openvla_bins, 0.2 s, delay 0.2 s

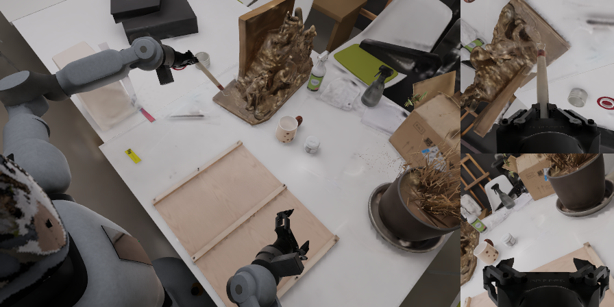R 212 213 837, 56 -26 79, 43 90 -1, 101. L -131 -355 1087, 42 -21 89, -88 16 45, 12. Camera 1054, 0 -52 -85

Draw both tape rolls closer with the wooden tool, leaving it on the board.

128 128 128 128 128 128 254 117 92 149 146 114 143 0
